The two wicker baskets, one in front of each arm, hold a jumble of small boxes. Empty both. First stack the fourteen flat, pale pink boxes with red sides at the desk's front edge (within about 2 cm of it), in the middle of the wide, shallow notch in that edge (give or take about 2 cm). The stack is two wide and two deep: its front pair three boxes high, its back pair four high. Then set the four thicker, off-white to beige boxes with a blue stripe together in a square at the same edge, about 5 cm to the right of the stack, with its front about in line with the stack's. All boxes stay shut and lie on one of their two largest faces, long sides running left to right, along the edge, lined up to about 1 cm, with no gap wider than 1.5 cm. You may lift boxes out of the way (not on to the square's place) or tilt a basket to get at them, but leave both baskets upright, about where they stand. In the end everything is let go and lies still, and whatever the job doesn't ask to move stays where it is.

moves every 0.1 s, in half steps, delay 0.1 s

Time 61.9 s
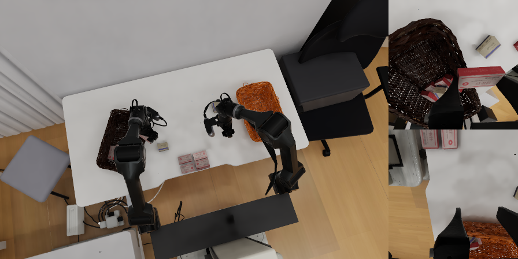C573 R541821355510599487475515596061 L449825344498598481584491447068

R621502587484496508500 L648518425473408500490
R628500574485496511500 L645536428473416502490
R630500567485496513500 L642554432472424504490
R637498554486496515500 L624564438476436505490
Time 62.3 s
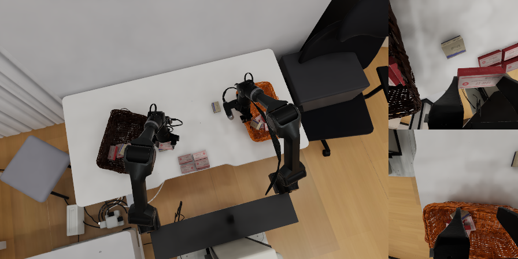C573 R562821371506598480474521594061 L472828334509595470599489494068

R639498546488496518500 L609566442478446507490
R635498531489496518500 L577552453482462506490
R626496522492496517500 L554538464486474505490
R596498511494498515500 L529520474491484502490
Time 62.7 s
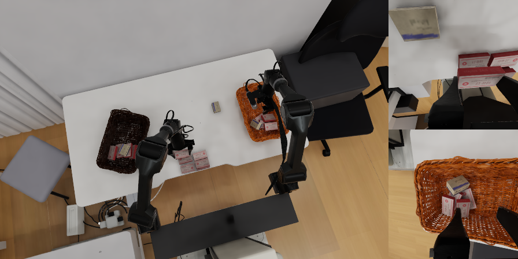C573 R586821380499597475473524593061 L488838326513592463597494522068

R571498505497498514500 L514508483496492501490
R533500498496498509500 L505502487496494499490
R509502496496498507500 L503502488
R495502495 L503500488
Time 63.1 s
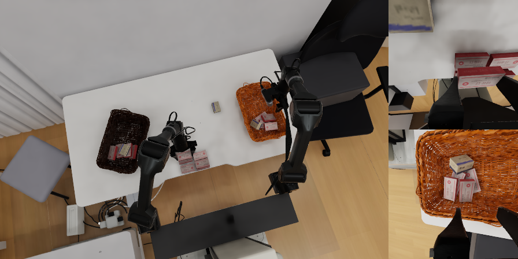C573 R599820382494596474472523593061 L490840325514592463597495526068

R493504494 L503500488
R493502496 L500500490
R493502496 L501500494
R495502497
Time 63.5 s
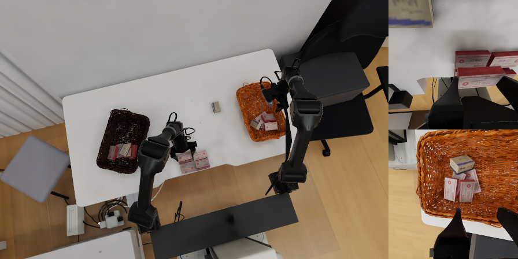C573 R598820382493596473471524593061 L491840323515591462596495527068

R497502497
hold
hold
hold
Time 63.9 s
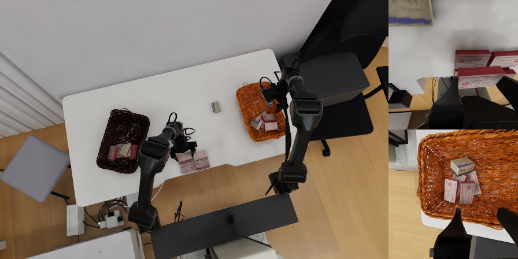C573 R598820381492596473470524592061 L491840323515591462596495527068

R495516497502500499500 L500512502503504503490
R487530495 L499526504505508505490
R477558484 L500534502505508503490
R471578474 L500538502503506503490
R472576473 L497530503
R477566476 L497526503
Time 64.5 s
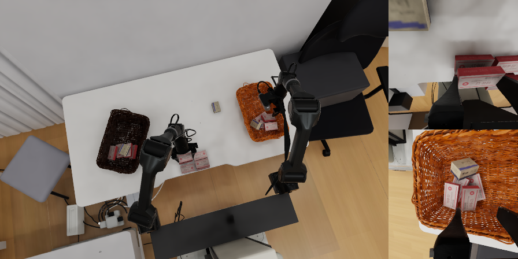C573 R596829378492596472470524592061 L491845323514592462596497526068

R485546484 L497516505
R488536489 L499508506
R491522494 L499504506
R493514496 L498502508
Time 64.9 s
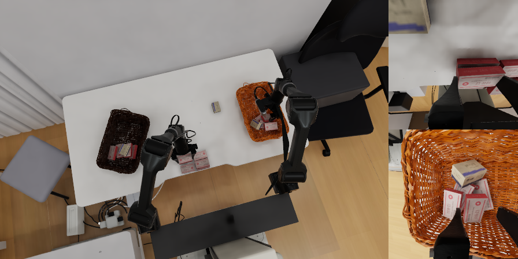C573 R594835375492596473470524592061 L491847322513592462596497526068

R494508499 L498502508
R494506499 L499502506
R495506497 L499502506
R494506499 L501502506
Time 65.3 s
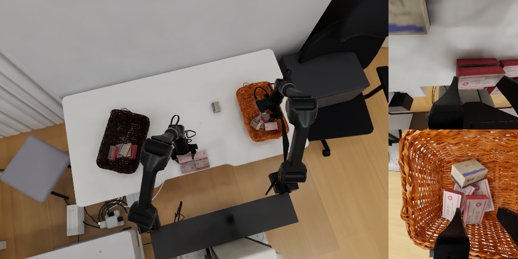C573 R594836375492596473470523593061 L491847322513592462597497526068

R494504499 L501500504
R496502499
hold
hold
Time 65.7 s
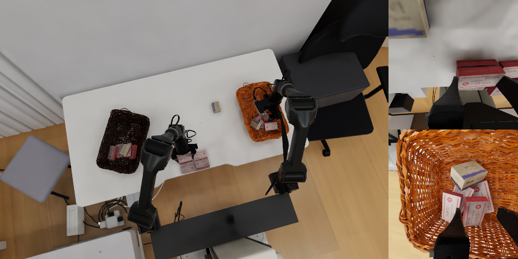C573 R593837375492596474471523593061 L491847323513592463597497525068

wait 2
R502502499
R502504499
R501512496
R499518494
R499520494
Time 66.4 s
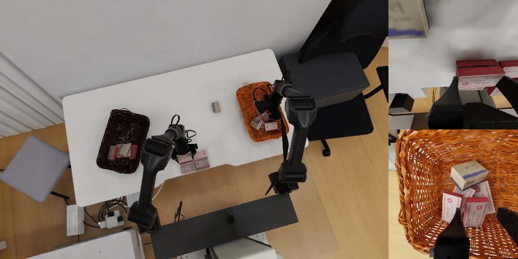C573 R593838375493596474471523593061 L491847323512592463597497524068

R499520494
R499514496
R499512498
R499506498
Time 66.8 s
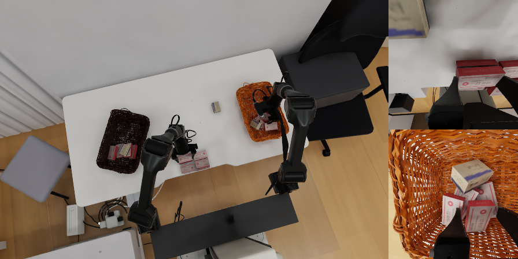C573 R593841374493596474471523593061 L491847323512592463597497524068

hold
hold
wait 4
R500504498 L500500500500500500514
R500504498 L500500500500500500512
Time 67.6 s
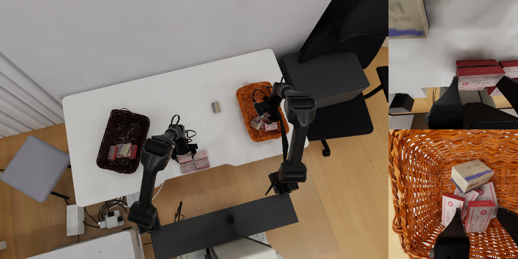C573 R593841374493596474471523593061 L491847323512592463597497524068

R500504498498500500460 L500500500500500500509
R500504498498500500460
R499504504502500499460
R500504508504502499462
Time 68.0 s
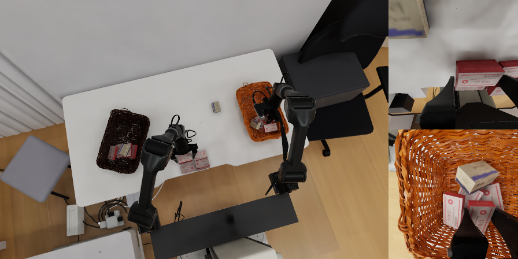C573 R593841372493596471471525592038 L491847323512592463597497524078

R500504508504502499463
R500504508502500499463
R502490507 L497492497
R504478507500502498490 L496484493498500501500
R493448502501502496490 L493466494498504501500
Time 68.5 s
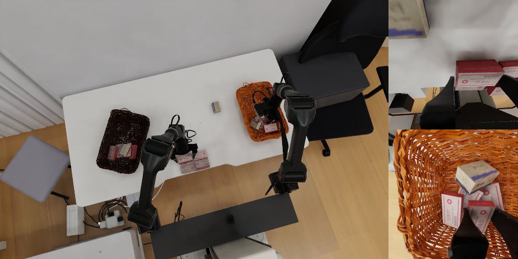C573 R593841372493596472471525592038 L491847323513592463597497524078

R481420502500502492490 L492452492498506501500
R454388485499502485490 L465418493508534500500
R435372470499500479490 L437390497519560496500
R406392456502500474490 L399400508527582498500
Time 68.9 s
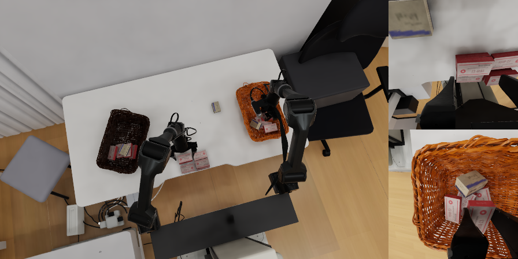C573 R588830372496596474472524593038 L489838325510594467599495514078

R387418448505502472490 L372424518531592501500
R374452441511504474490 L347462527527594507514
R369474439514504477490 L338488531522596510514
R372486436517504480490 L334500530518598512507
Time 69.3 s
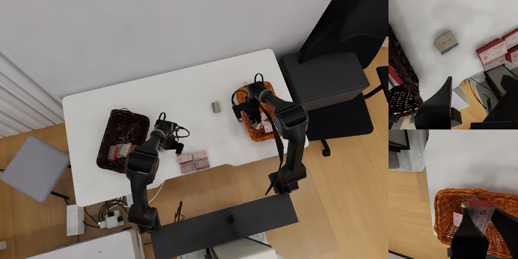C573 R570819365508597476473525593038 L473825328499598479595495470085

R372492436521504482490 L333502525515600516500
R370506442524504487490 L337500512510600519500
R367516447525504492490 L340496504505600522500
R362532456524504495490 L349494494498600524500
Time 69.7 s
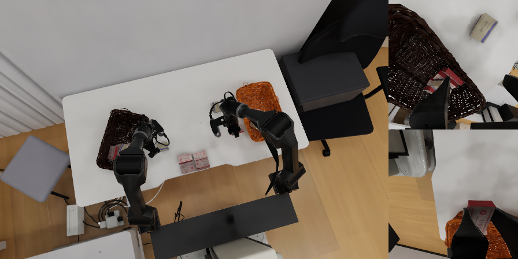C573 R545821350520597485475520595038 L443825334483598495560506420092

R361540462523504499490 L355492487494600525500
R366548459522504501490 L371490479490592524500
R369552454522504503490 L385490472487584521500
R383548449521504505490 L414492473488564518500
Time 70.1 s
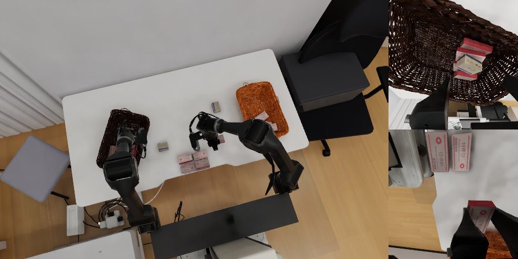C573 R526829341522597493475512596038 L422824333473596504515509402092

R393544447519502505490 L438496475491546512500
R419530460515502506490 L467498482494524507500
R441516473513502507490 L486500488497512503500
R465500493509502506490 L496502491
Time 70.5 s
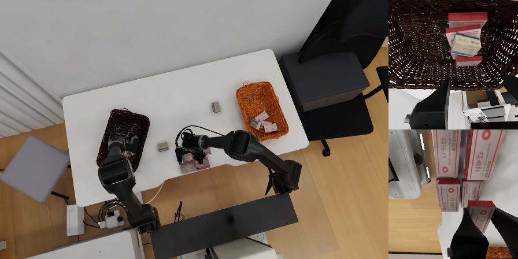C573 R509840329522598502474504597038 L410823330468594509484504401092

R475490508507502506490 L498502489
R482486516507502506490 L499502487
R484484517505502503490 L498502489
R484484517505502503490 L498502491
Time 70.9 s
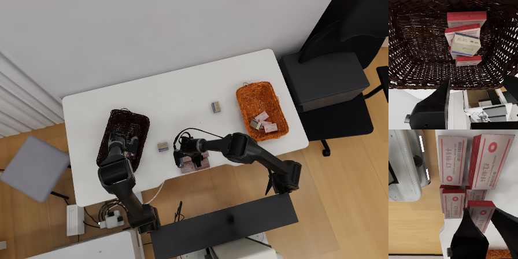C573 R507841327521598503474503597038 L410823330467594509483504401092

R486484515505502503490 L499502496
R493486513
R498490508
R499492506
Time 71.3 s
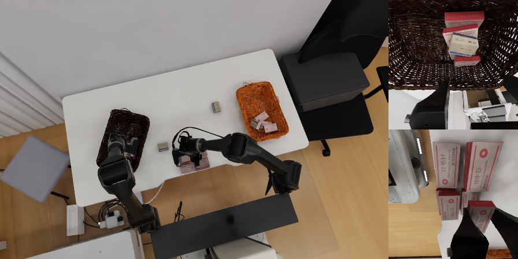C573 R505840329520598505475500597038 L410823329467594509483503401092

R499494504
R500496502
hold
hold
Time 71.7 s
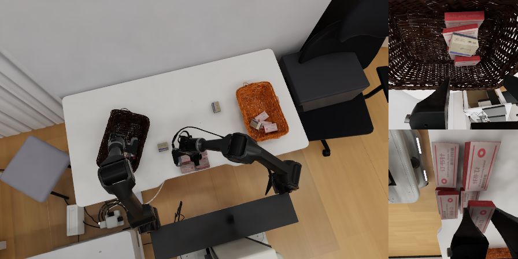C573 R505840329520598505475500597038 L410823329467594509483503401092

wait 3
R502510500493498502490 L494516501493500494500
R504520501489496503490 L487532503488500489500
R504530501489496503490 L469566511483500475500
R502538499491498504490 L456592518479498466500
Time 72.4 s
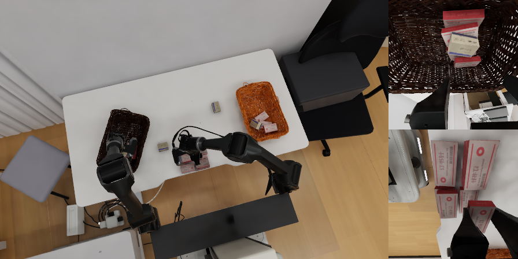C573 R505840330520598503474502597038 L408826329471595506482501402092

R501540496493498502490 L461590515484498471500
R501538494 L475578510492498482500
R500530484 L487558503496498491500
R496526474 L491544504
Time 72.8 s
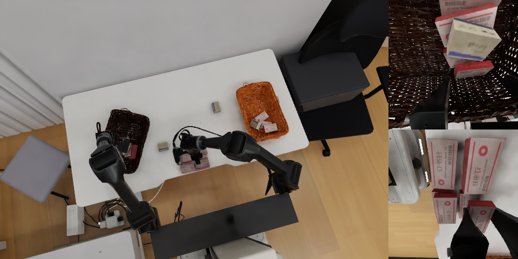C573 R505844330519598501474504596038 L402840330484599498482495402092

R497520479 L494534507
R499518479 L496526509
R500516484 L498518508
R502514484 L498512508
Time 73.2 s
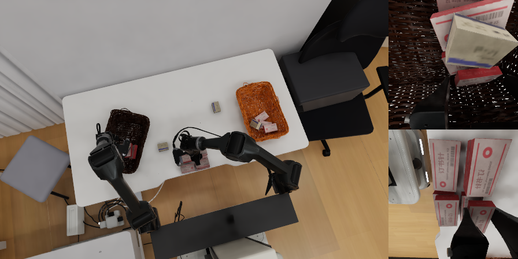C573 R505845329519598501473504596038 L401845331485599498482495402092

R502514484 L499508506
R502514484 L499504506
R503514486 L499504506
R504510493 L499504506
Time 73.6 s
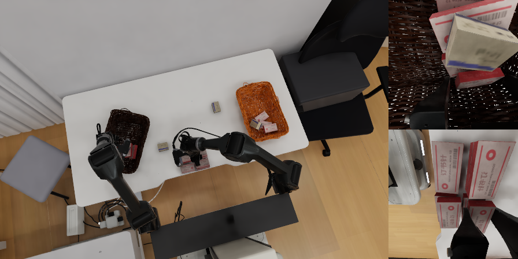C573 R505846328518598500473504596038 L401846331485599498482495402092

R503504497 L499502506
hold
hold
hold
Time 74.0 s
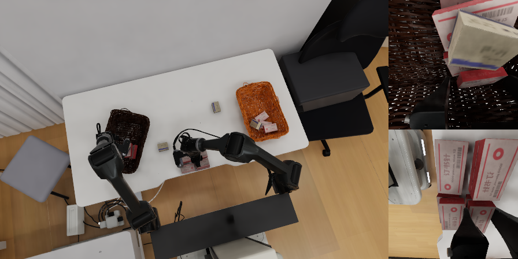C573 R506847327519598500473505596038 L401846331485599498482496402092

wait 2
R498500500500500500514 L500504500
R498500500500500500506 L498506500
L498506500500500500460
L498502500500500500460
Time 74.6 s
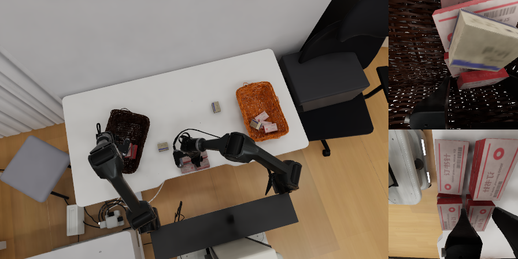C573 R506847327519598500473505596045 L401847331485599498483495402085

L498500500500500500460
L500500500500500500460
L500500500500500500460
L500500500500500500460
